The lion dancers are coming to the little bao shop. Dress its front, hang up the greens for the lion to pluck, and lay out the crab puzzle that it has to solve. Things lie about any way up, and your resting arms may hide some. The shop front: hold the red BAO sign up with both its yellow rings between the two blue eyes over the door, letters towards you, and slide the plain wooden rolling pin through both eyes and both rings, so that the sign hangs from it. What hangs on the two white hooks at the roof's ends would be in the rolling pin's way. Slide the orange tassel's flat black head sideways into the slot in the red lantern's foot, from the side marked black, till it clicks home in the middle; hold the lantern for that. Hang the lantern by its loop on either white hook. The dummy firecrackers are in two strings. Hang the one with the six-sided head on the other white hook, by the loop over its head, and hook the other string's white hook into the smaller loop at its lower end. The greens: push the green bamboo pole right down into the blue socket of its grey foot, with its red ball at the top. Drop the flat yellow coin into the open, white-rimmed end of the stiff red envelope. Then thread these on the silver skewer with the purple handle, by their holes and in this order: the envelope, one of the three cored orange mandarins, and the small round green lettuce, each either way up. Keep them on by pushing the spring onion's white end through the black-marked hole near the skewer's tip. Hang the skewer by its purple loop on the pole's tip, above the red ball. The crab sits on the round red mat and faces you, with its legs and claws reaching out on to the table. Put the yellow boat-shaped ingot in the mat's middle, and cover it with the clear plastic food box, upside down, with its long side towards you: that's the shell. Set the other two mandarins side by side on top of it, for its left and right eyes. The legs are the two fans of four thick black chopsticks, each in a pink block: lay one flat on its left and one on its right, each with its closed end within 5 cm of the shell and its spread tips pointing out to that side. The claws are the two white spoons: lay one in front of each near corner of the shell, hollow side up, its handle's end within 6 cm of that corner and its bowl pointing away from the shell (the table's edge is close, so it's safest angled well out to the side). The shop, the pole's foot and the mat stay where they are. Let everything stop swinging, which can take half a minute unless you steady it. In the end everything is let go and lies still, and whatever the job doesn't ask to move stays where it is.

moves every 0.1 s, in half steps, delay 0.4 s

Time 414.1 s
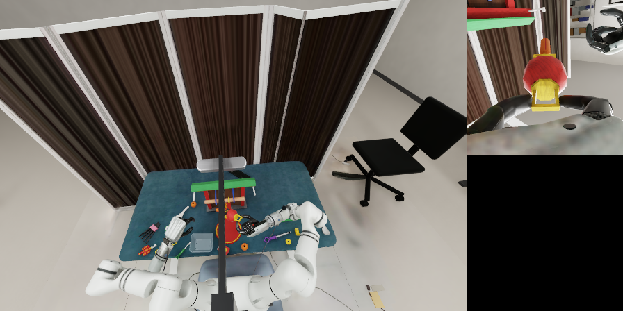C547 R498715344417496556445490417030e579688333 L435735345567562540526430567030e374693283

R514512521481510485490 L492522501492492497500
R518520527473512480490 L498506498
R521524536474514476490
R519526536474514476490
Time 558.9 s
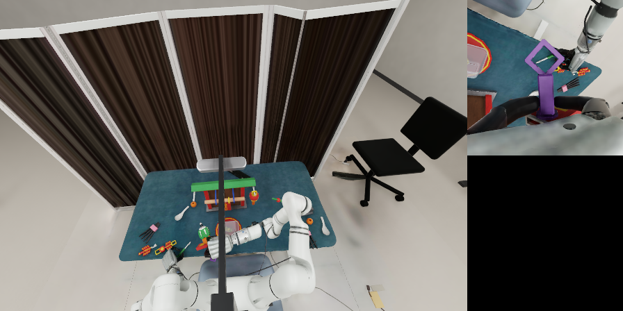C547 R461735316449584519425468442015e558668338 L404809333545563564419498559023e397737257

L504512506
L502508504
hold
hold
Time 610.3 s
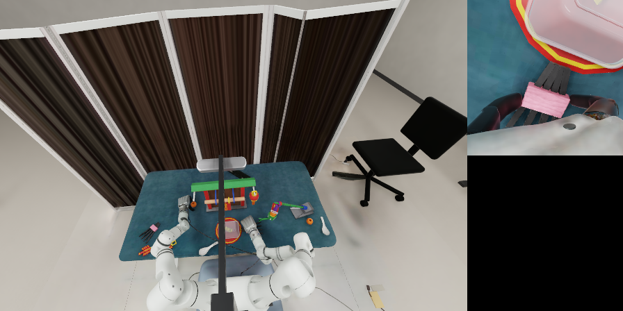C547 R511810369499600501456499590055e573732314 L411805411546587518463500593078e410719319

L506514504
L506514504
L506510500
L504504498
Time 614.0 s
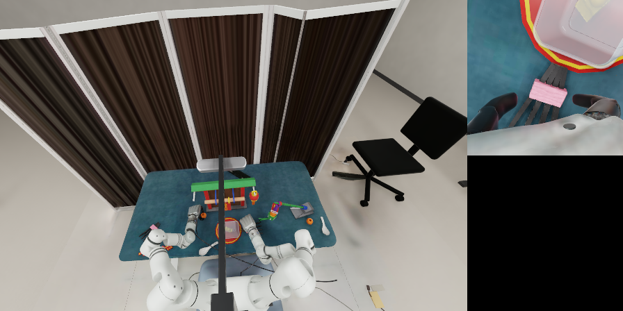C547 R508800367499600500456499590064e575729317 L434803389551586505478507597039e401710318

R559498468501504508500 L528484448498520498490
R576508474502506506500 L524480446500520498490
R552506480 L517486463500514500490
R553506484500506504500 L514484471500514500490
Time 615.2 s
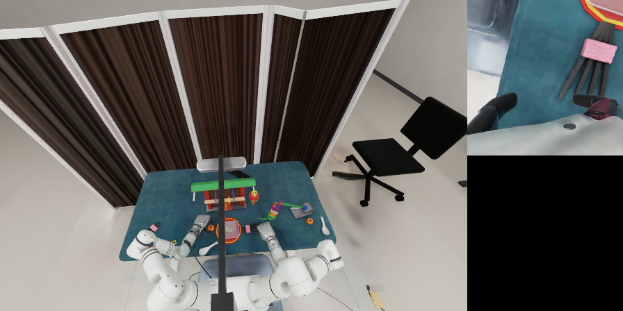C547 R533795352483598502467492594064e597720300 L450795364551584485514509599039e393702315

R563498487499518510500 L548490508508518501490
R579498484499522510500 L560488508508520501490
R555500488500514504500 L542492507504514500490
R553498490500516506500 L533500511504510500490
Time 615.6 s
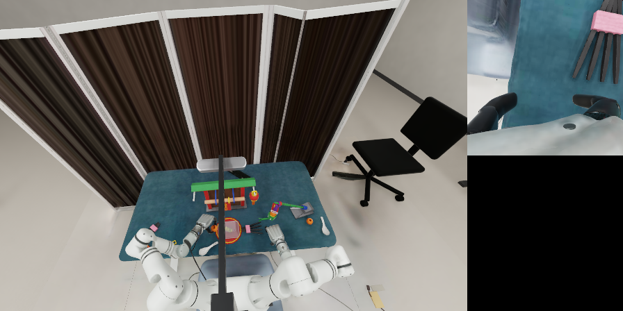C547 R544795349477597503476491597064e602716294 L456791363550585481526506596039e393700315

R561494491501522512500 L535508517504510500490
R571496491501522508500 L539508515504512500490
R569494491501524508500 L523518510504508500490
R573492493501530512500 L512528503
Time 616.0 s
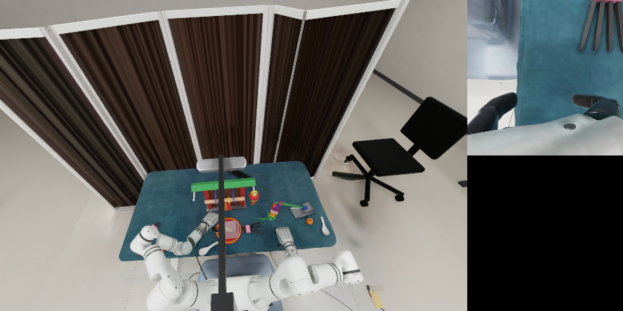C547 R555794346471595506489491599064e605711287 L465790364547586480536503593039e397700318

R557494494501524508500 L506526498
R558496496501524508500 L502514498
R566494499501532512500e503490486 L500504500
R552496498502522506500
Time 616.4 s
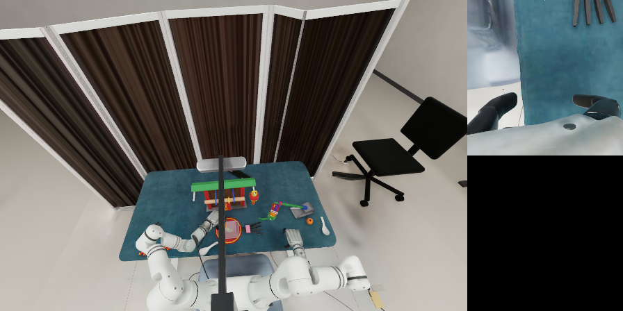C547 R568793345463592512507490599064e607708282 L470792367546587479541500591039e400703320

R546496501504522506500
R558496502503530510500
R570498503503538512500
R568498505503538512500
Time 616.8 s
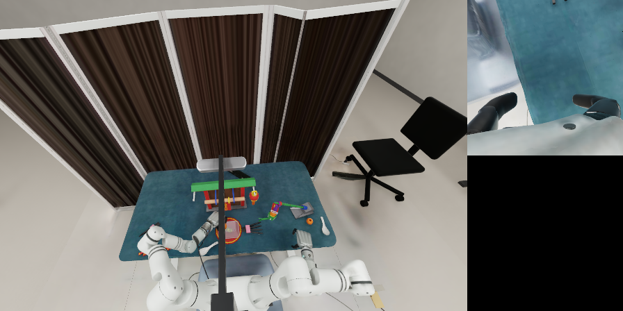C547 R579792344459589520527491596064e608706278 L471794367546587479541500591039e401706320

R568500507503540512500
R564502509505540510500
R561504513505538510500
R559506512505538510500
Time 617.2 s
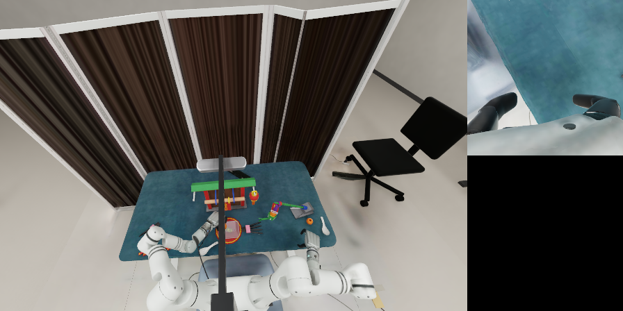C547 R591791344458585531548492588064e608706276 L471795367546587479541500591039e401706320

R559508516507540509500
R555508518507540509500
R555510518507540509500
R555510520508540507500
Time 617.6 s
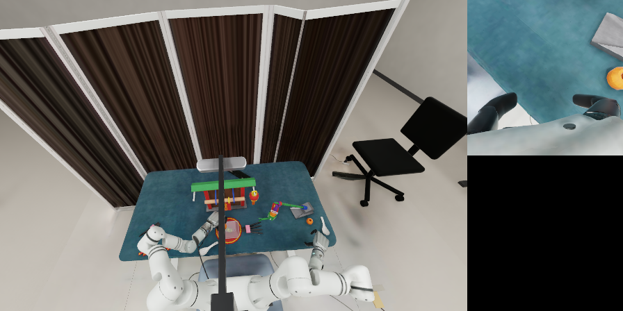C547 R604792346462581545570494571064e607708275 L471795367546587479541500591039e401706320

R553512520508540505500
R553514522508540505500
R553516522508540505500
R550514524508538503500
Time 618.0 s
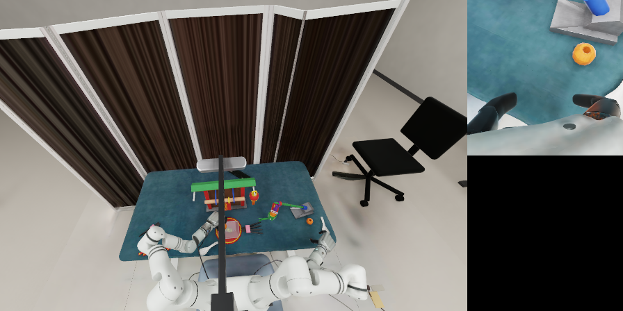C547 R615794349472577558588496548064e605713277 L471795367546587479541500591039e401706320

R529508514504524500500
R523510512504522500500
R527512514504526500500
R525510516504524500500
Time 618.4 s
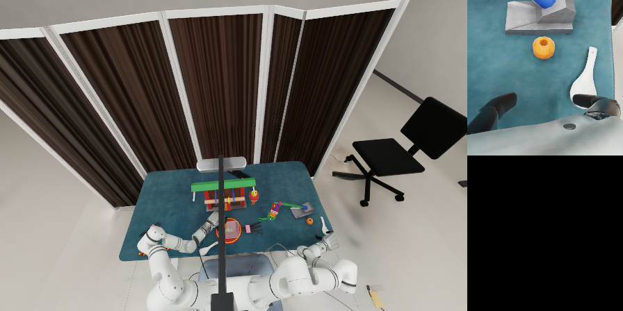C547 R628797354489572568598497519064e601721284 L471795367546587479541500591039e401706320

R515506509502514500500
R514506505500512500500
R514508507500514500500
R513506509502512500500
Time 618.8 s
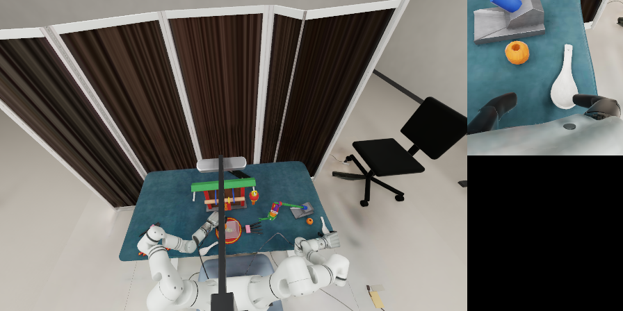C547 R632798357499571571600497505064e597725289 L471795367546587479541500591039e401706320

R512506505502510500500
R510506503502510500500
R508506505502510502500
R510506507502510502500
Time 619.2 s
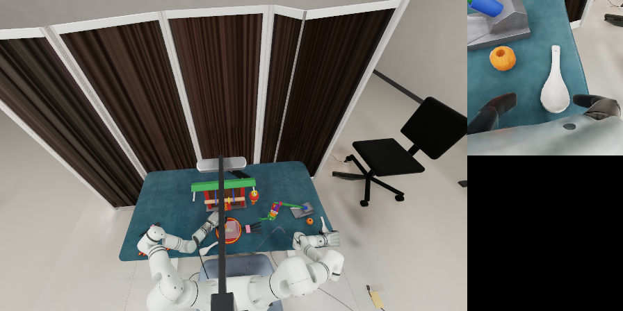C547 R635799359506570571600497495064e594727294 L471795367546587479541500591039e401706320

R508504505500508500500
R502504502
hold
R500502498
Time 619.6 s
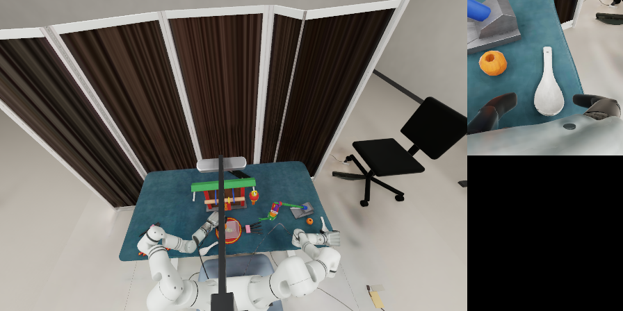C547 R638800360510569572599498488064e592728297 L471795367546587479541500591039e401706320

hold
hold
hold
hold
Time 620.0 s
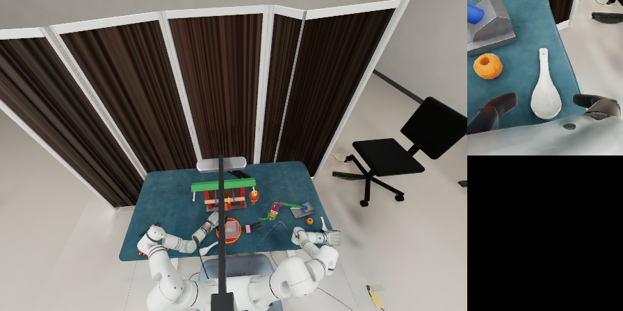C547 R638800360512569572599497486064e590729299 L471795367546587479541500591039e401706320

hold
R502516504500500500491
R501528508500500500491
R499530512
R499524510
R500514506
R500512504
R502512506
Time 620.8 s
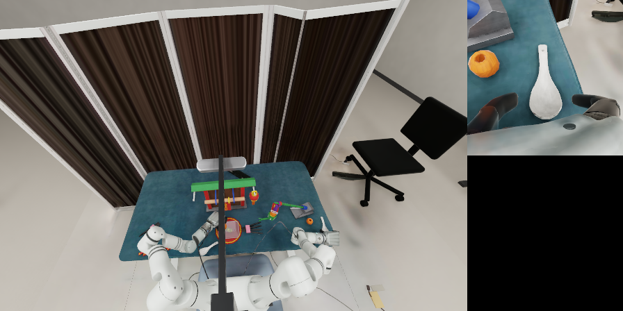C547 R638804361512569571599498486062e588730300 L471795367546587479541500591039e401706320

R500514506
R500512506
R500512506
R500510506
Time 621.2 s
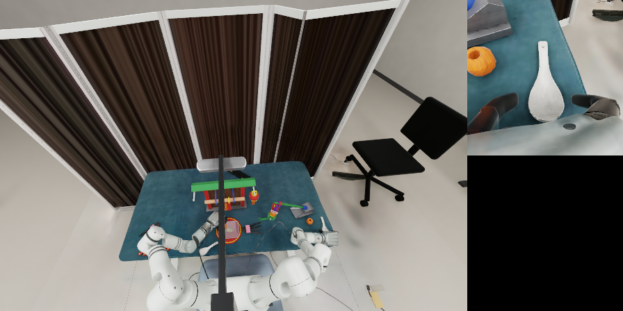C547 R638807362512569571599498486061e585732302 L471795367546587479541500591039e401706320

R500506504
hold
hold
hold
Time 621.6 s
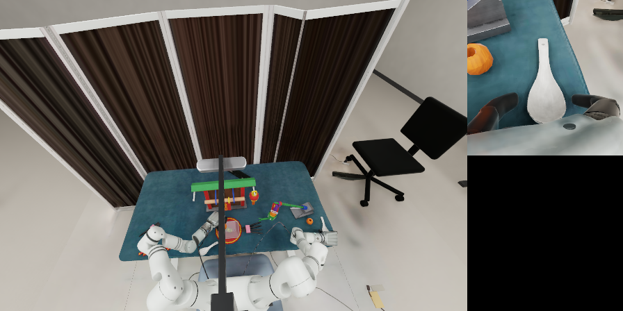C547 R638810363512569571599497486061e583733304 L471795367546587479541500591039e401706320

R500500502500500500460
R500500500500500500460
R500500500500500500463
R500500500500500500463
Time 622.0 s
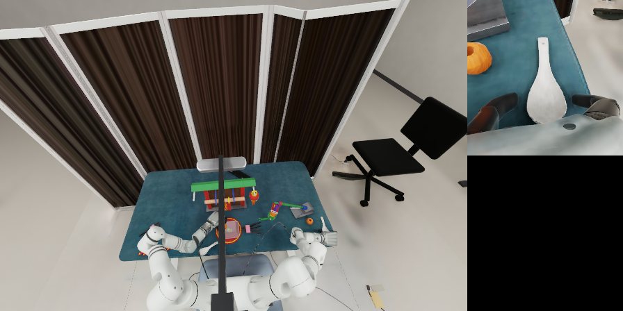C547 R639810363512569571599497486061e582733304 L471795367546587479541500591039e401706320

R500500500500500500463
R500488498
R500474496
R502450494
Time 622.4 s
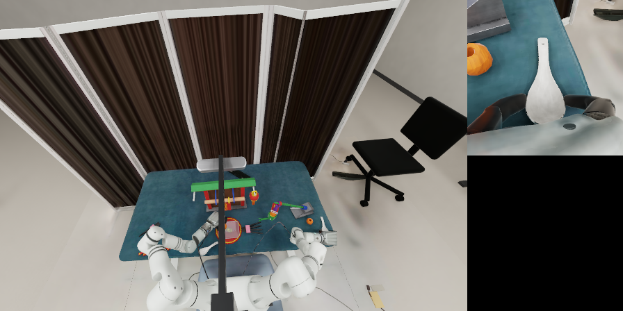C547 R638810363512569571599498486042e582733304 L471795367546587479541500591039e401706320

R503436492
R504456496
R504484498
R500498500
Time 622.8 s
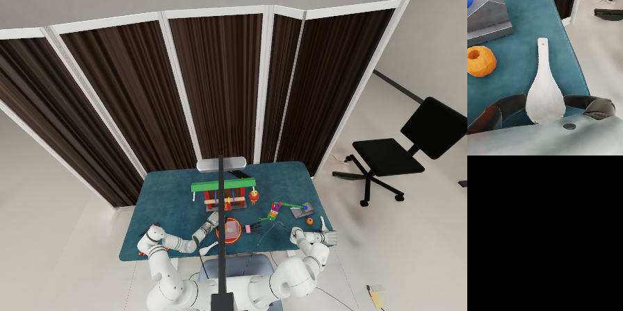C547 R638807363511569571599498486042e585732303 L471795367546587479541500591039e401706320

hold
hold
hold
hold
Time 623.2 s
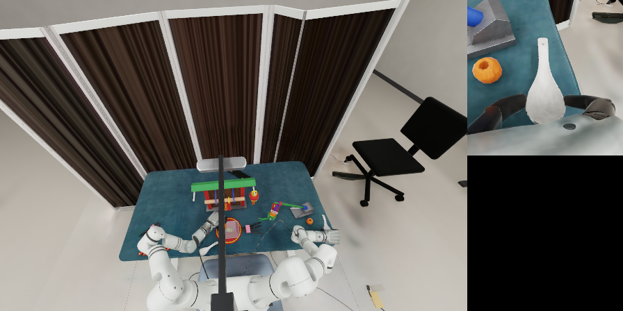C547 R638800362512569571599498486042e590729300 L471795367546587479541500591039e401706320

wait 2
R473492492498490498490 L500500500500500500525
R445484486494478494490 L500500500500500500525
R435482483495476492490 L500500500500500500520
R435482483494474494490 L500500500500500500506
R431486483494472494490
R435488485496474494490
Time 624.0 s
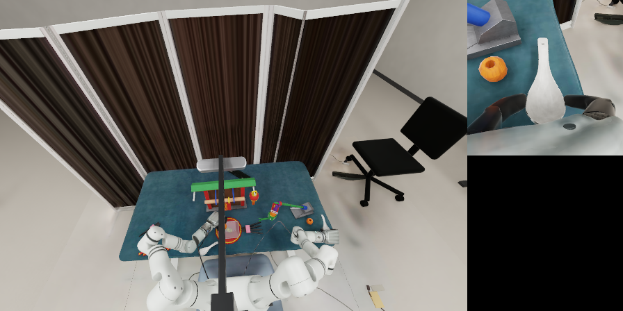C547 R633798361508570571600495493042e591729297 L471795367546587479541500591050e401706320

R433490485496474496490 L473490508500498500500
R431492485496474496490 L447480518500494500500
R433492485496474496490 L432476525502492502500
R431494485496474498490 L433492513500488502500
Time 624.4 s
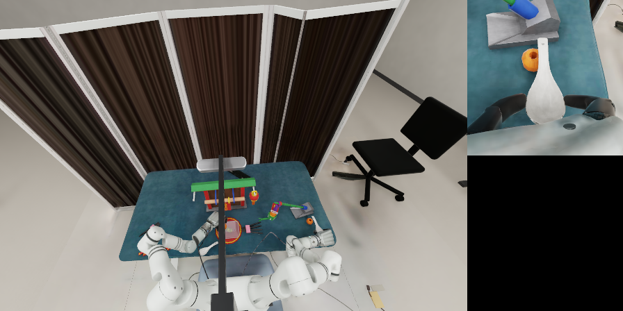C547 R622795358500572570599491509042e593728293 L471795367546587479541500591053e401705320

R429496485496472498490 L429506507500480502500
R431496487496474498490 L428514503500476502500
R431498487496474498490 L426512500500476504500
R427500487498472500490 L426512496500476504500
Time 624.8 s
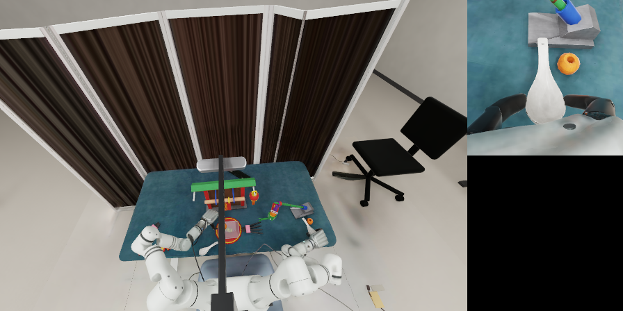C547 R608793355490574567595488527042e594728290 L461792370547587481537500593053e396702318

R427502487498472502490 L426512494500476504500
R427504487498472502490 L427512490500478504500
R425504486498472502490 L427512490500478504500
R425506486496474502490 L427512488500478504500
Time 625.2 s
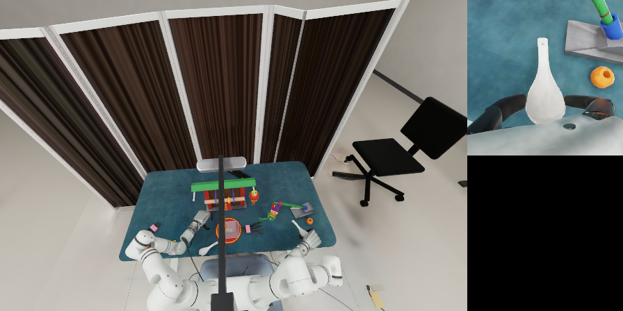C547 R595792353479575563588487545042e594729288 L447794370547588489522501597053e392702313

R425508488498474504490 L427510485500478506500
R422508492500472506490e494508494 L427510481500478506500
R425510490498472506490e494508494 L429510481500480506500
R425512490498474506490 L430510477500480506500
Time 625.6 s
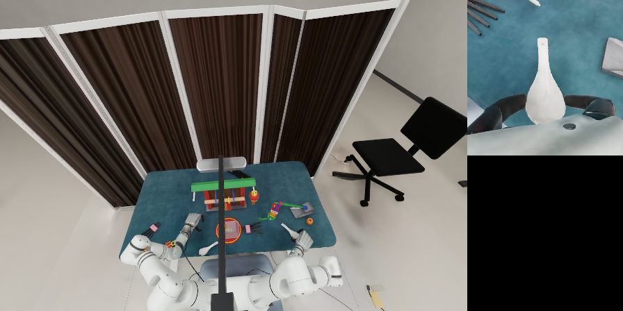C547 R581793350468576556578488561042e594730288 L433797369546589496507501600053e388703309

R423514490499474508490 L430508477499480508500
R420514492499472508490 L430508473499480508500
R452510494500482504490 L455504485500488504500
R452512494500484506490 L457504481500488504500
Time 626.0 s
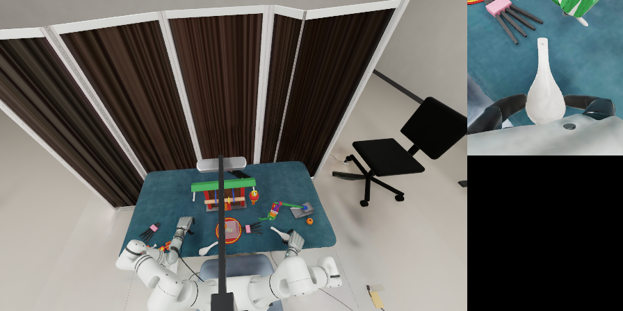C547 R565794348454575547564491576042e592731288 L417799365542591503491501600053e385704304

R438516493499480508490 L448502476500484506500
R422520492499474510490 L434504467497480508500
R450512496500482506490 L455502479500488506500
R450514496500484506490 L456502477500488506500
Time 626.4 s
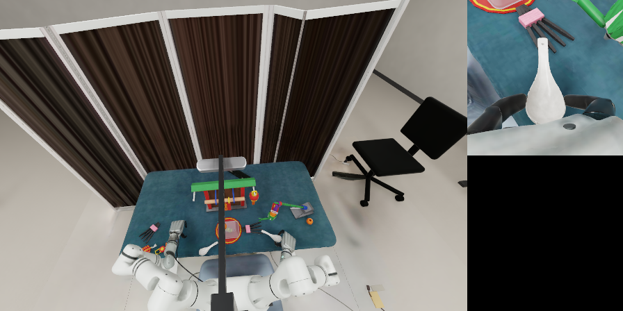C547 R554796347446574541554494584042e591732289 L408800361539592506482501598053e383705300

R438518495501480508490 L446502470499486508500
R424524492499476510490 L435504461497482510500
R440524496499480508490 L437502457497482510500
R452524498499486508490 L437500455497482510500
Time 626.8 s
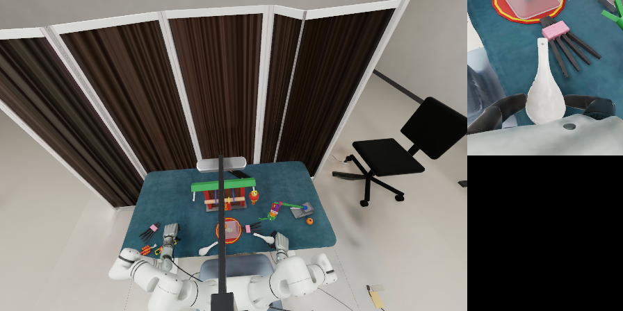C547 R543799346437571533543496590042e589733291 L398801356534594509472501596053e381705296

R462524497500488506490 L443500460497484510500
R472516498500492504490 L462498473498490506500
R486512499 L472498478500492504500
R492512499 L472498478500492504500
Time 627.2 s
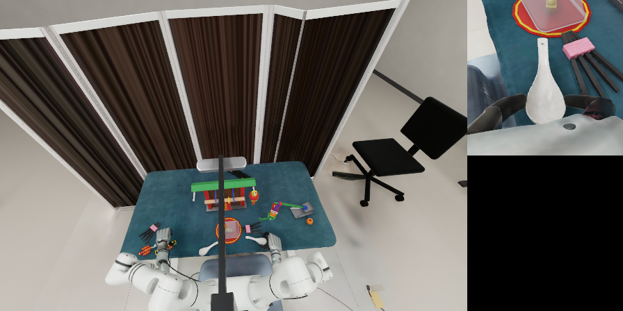C547 R531804346429566524531499595042e586735294 L385802347526596512460500592053e379706292

R494514500 L472500476498492506500
R494512498 L475498480498492504500
R494510498 L481498485500494504500
R494508498 L485498489
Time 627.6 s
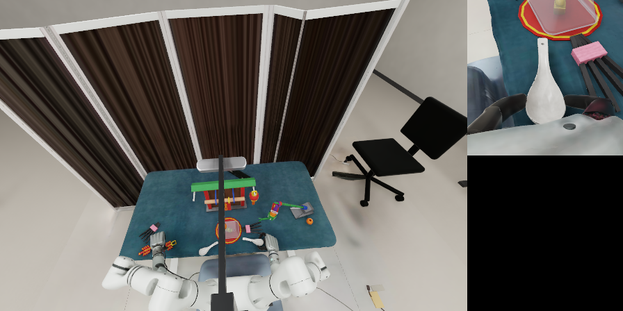C547 R527807346427565521528499596042e584737294 L378801342521597512454499589053e378705289

R496506498 L489500489500496502500
R496506498500498500490 L489498491
R496506498 L487498491500496502500
R496506498 L487498491
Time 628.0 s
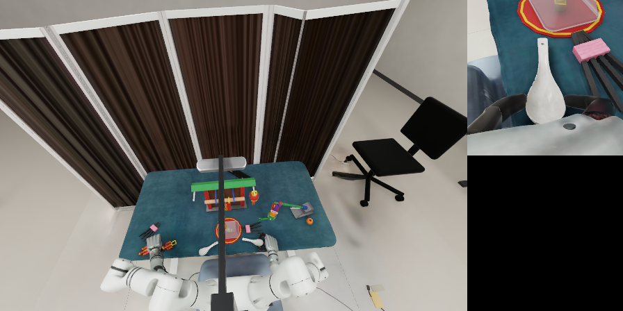C547 R527809346427565521528499596042e583738294 L374801339519597512451498587053e377706287

R494504500 L489498491498496502500
R494504498 L492498495
R496502498
L500498504
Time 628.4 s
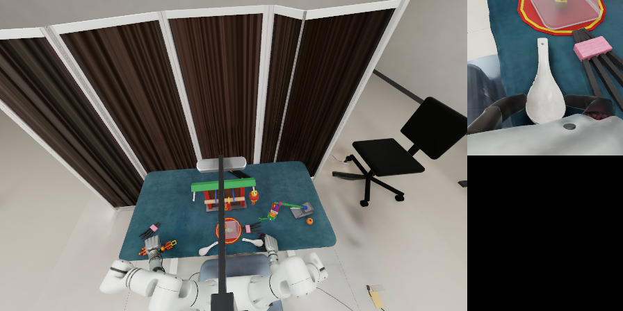C547 R527810346427565521527499596042e582738294 L372801338518598513449498586053e377706287

hold
hold
hold
hold
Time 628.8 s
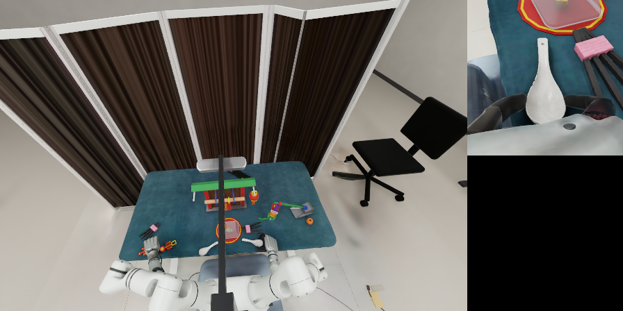C547 R527810345427565521527499596042e582738294 L371801337517598512448499585053e377706286

hold
L502514500500500500494
L502528502500500500494
L506532500
L506528498
L504518498
L502514498
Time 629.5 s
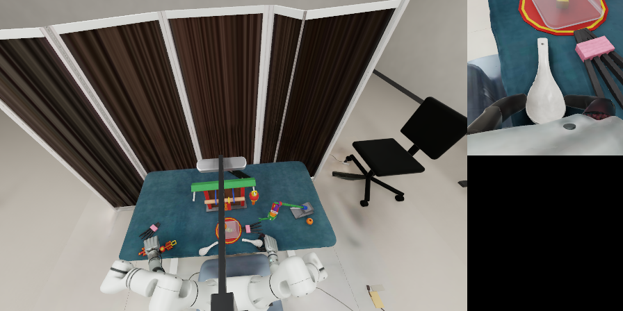C547 R527810345427565521527499596042e582738294 L371803337516598512448498585053e377707287

L502514498
L502516496
L504518496
L502518496
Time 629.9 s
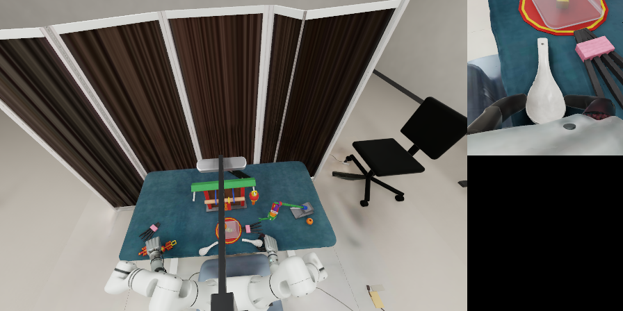C547 R527810345427565521527499596042e582738294 L372807338516598512448498585053e379711287

L504516496
L502510496
L502506496
L500504496
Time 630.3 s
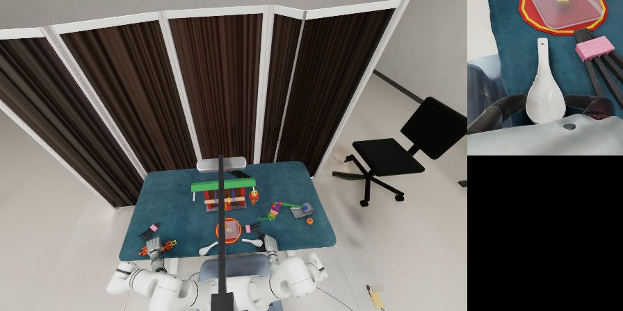C547 R527810345427565521527499596042e582738294 L372809338516598512448498585053e380713287

L502504496
L502504496
hold
hold
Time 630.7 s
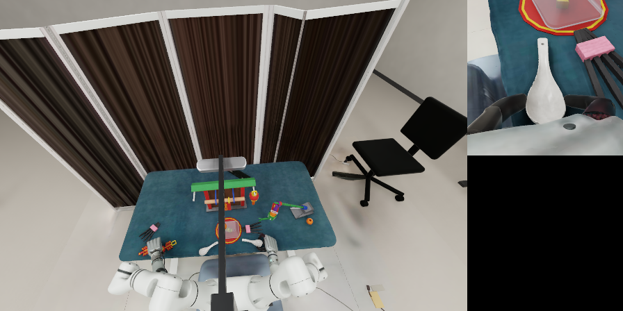C547 R527810345427565521527499596042e582738294 L372810338517598512448498585053e380714287

hold
L500500500502500500460
L500500500502500500460
L500500500500500502472
L500500500500500502472
L500500500500500500472
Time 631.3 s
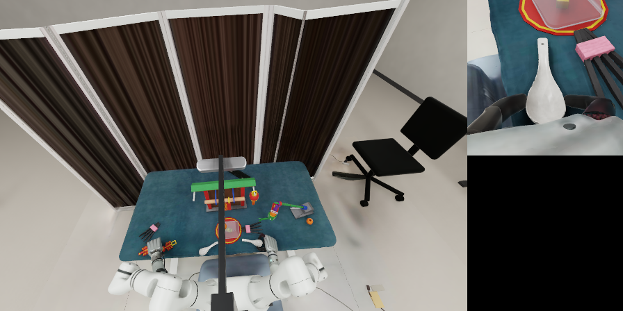C547 R527810345427565521527499596042e582738294 L372811338517598512448498585043e380714287

L500488500
L500474500
L496450502
L494436502
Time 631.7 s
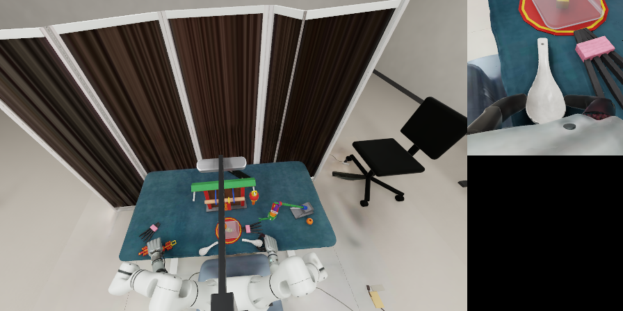C547 R527810345427565521527499596042e582738294 L372811338516598513448498585033e380714286

L492456505
L494482506
L500496502
hold
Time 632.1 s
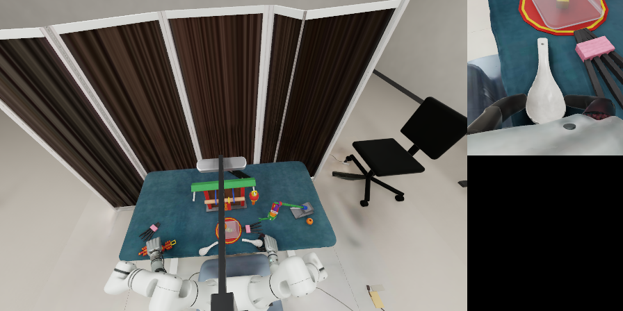C547 R527810345427565521527499596042e582738294 L373805337517598512448499585033e378710286

L498498504
L498498504
L500498502
L500498502
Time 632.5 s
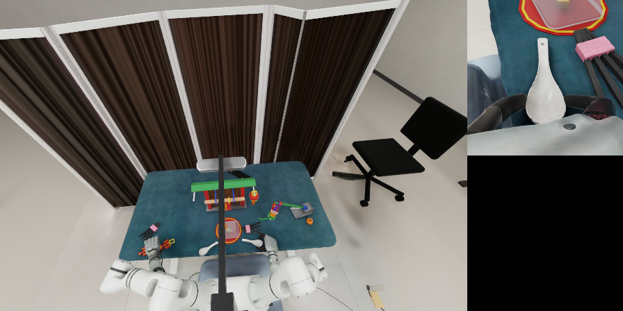C547 R527810345427565521527499596042e582738294 L372801337516598512448498585033e377706287

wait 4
R500500500500500500524 L516478507505514508490
R500500500500500500524 L529454514511526519490
R500500500500500500519 L535444519514532523490
R500500500500500500506 L535448519514530523490
R516474497 L531458516511526519490
R533450494498502498500 L529468514509522515490
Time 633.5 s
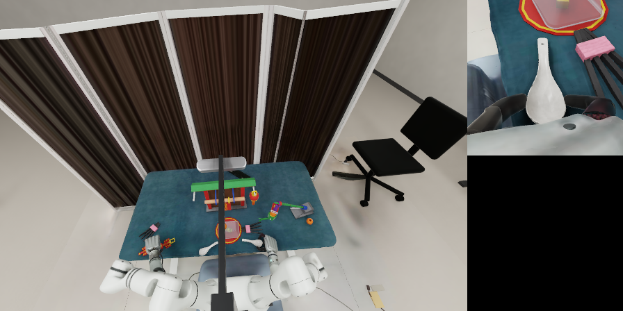C547 R527810345427565521527499596047e582738294 L374798338513598514453494588033e377706287

R546438495 L525470514509520515490
R530458496 L517480509505514508490
R542470499498506494500 L519482509505514508490
R558474500495510490500 L519478509507516515490
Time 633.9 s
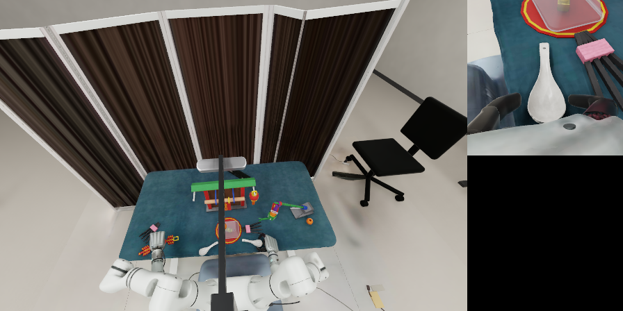C547 R528807345427565520526500596054e584736294 L380789342501598520474481594033e377706287

R574470504493514489500 L523472514509518515490
R550478504496508494500 L517482509505514508490
R550484508496508494500 L515482509505514510490
R561488511495510492500 L517478511507516515490
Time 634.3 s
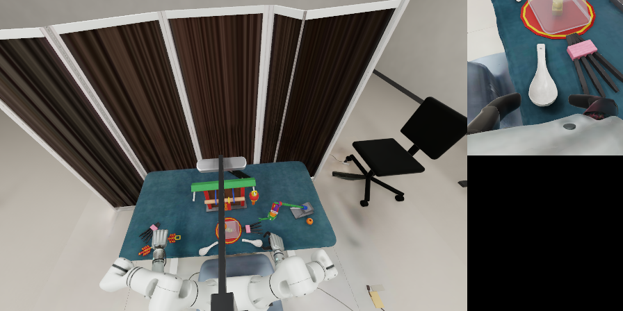C547 R536799344430568521529500596055e591730295 L384784344495597525486475596033e378706288

R577486516495512492500 L523474516509518517490
R553490512496508494500 L517482509507512511490
R551494516496506494500 L517484509507514509490
R559496520494508494500 L519482511507516515490
